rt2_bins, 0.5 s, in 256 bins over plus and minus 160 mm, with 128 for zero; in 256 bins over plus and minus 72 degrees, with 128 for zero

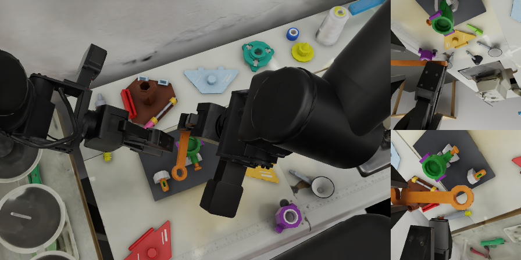R 358 -34 212, 49 31 -81, 42 73 53, 23. L 341 30 223, -42 -73 -54, -28 -46 84, 31. Camera 148 47 799, 32 -14 -94, -39 -92 0

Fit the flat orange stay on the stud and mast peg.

0 128 128 128 128 128 128 254 124 120 122 128 128 128 184
